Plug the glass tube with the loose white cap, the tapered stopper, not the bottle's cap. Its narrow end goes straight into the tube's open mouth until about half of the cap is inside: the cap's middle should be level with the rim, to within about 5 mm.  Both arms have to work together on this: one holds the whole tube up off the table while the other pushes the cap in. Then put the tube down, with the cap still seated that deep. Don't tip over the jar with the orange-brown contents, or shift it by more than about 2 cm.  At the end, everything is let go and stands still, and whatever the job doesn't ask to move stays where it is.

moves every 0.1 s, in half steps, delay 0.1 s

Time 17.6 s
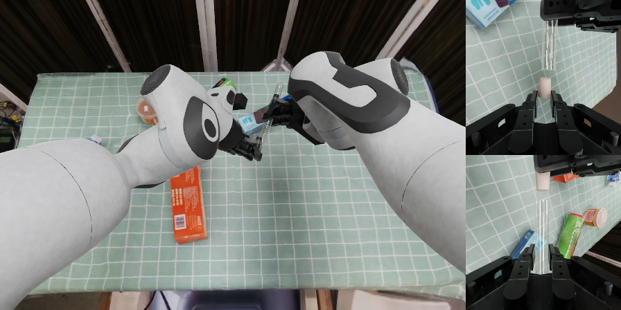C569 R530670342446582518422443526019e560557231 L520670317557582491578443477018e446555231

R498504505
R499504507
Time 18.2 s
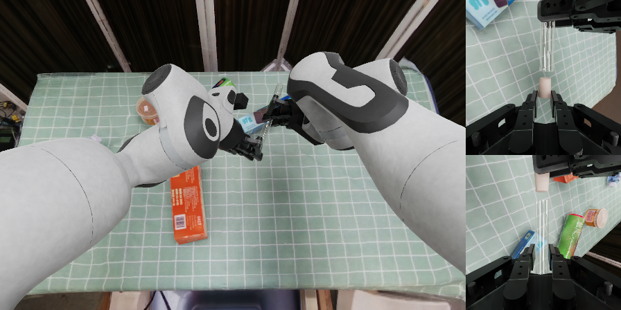C569 R530671342446582518422443526019e560557231 L521670317557582490578442477018e446555232

R500500504 L496498497
L496498497
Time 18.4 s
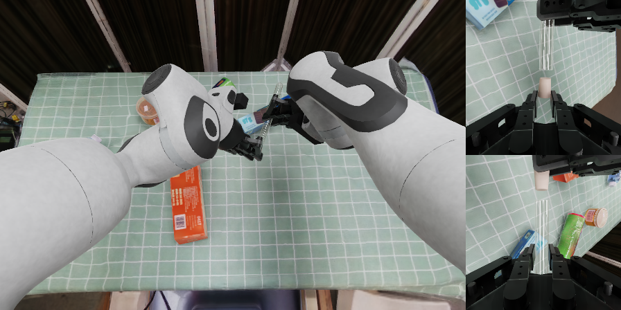C569 R530671343446582518422443526019e560557232 L521670317557582490578442477018e446555232

L496498497
L496498497
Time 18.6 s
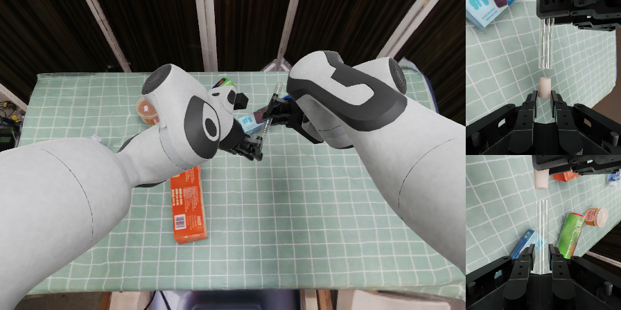C569 R530671343446582518422443526019e560557232 L521670317557582490578442476018e446555231

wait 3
L498500496
L498502496
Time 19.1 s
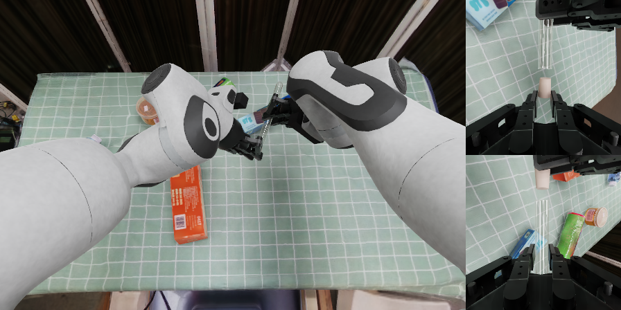C569 R530671343446582518422443526019e560557232 L521670317557582491578443476018e446555231

L498502496
hold
hold
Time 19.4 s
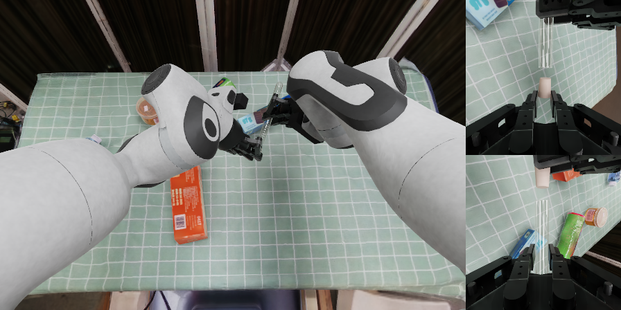C569 R530671343446582518422443525019e560557232 L521670316557582490578443476018e446555231

hold
hold
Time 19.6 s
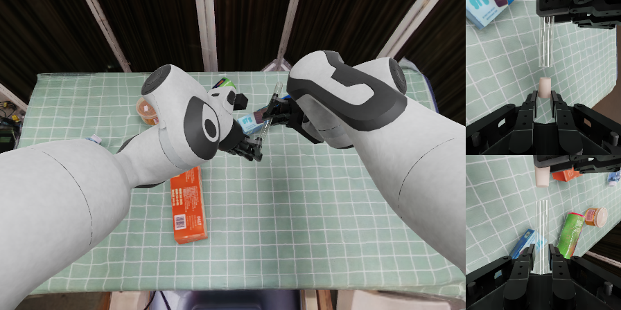C569 R530671343446582518422443525019e560557232 L520670316557582490578443476018e446555231

hold
L505502509
L508504516
L508504520
L510504524
L512504523
L512504523
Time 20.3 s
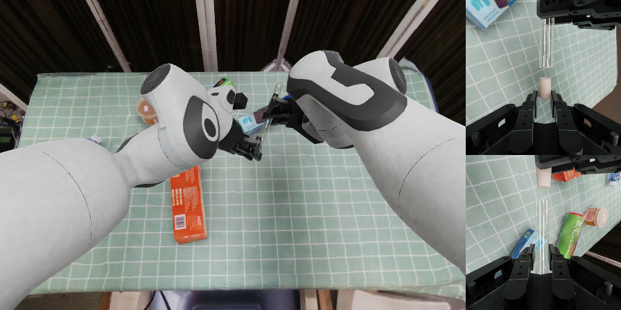C569 R530671343446582518422443525019e560557232 L520670317557582491578443476018e446555231

L513506520
L515508519
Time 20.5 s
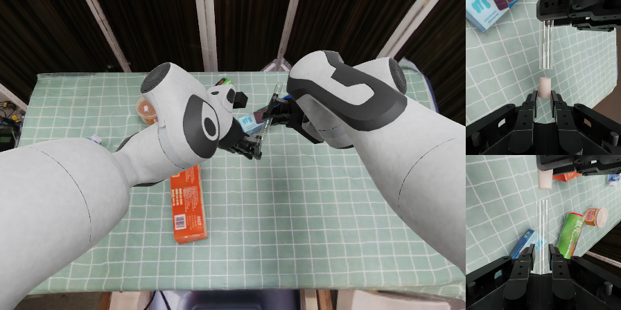C569 R530671343446582518422443525019e560557232 L520670317557582491578443475018e446555231

L514508518
L514508518
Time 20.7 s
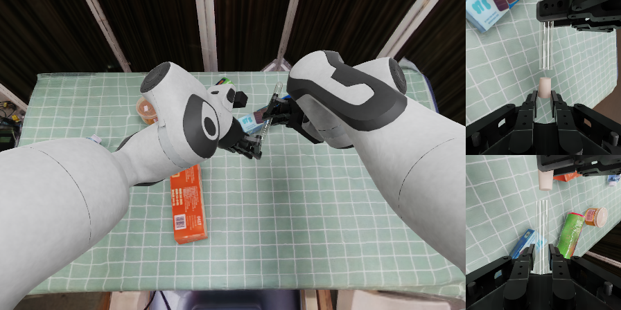C569 R530671343446582518422443525019e560557232 L520670318557582491578443475018e446555231

L513508516
L510506511
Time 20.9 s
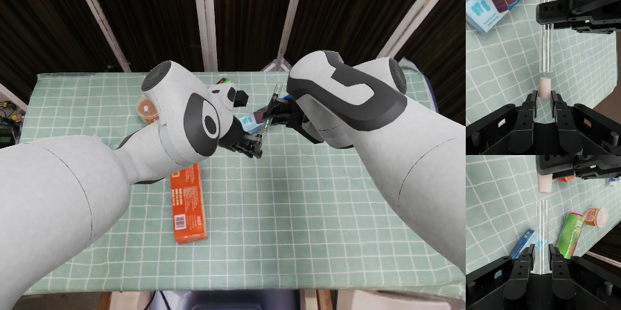C569 R530671343446582518422443525019e560557232 L521670319557582491578443475018e446556233

L507504505
L504500503
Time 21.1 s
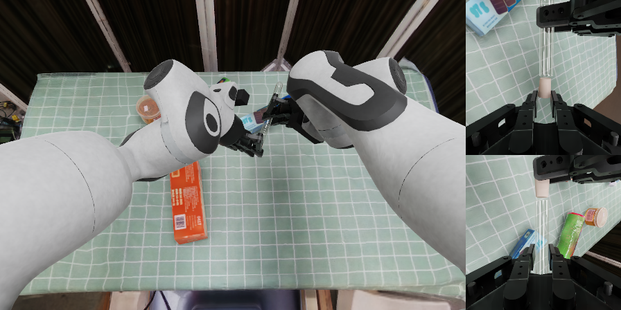C569 R530671343446582518422443525019e560557232 L522671320557581490578442475018e446557234

hold
L499496498
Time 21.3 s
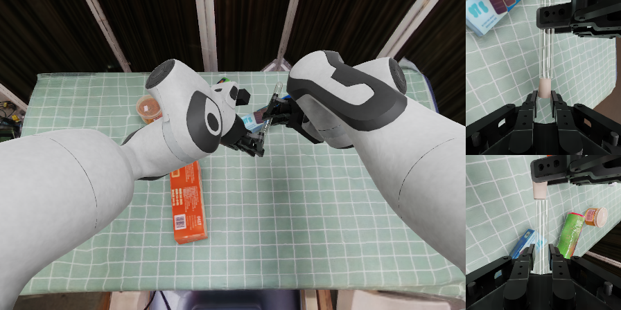C569 R530671343446582518422443525019e560557232 L522671320557581490578442476018e446557235

L497496499
L496498497
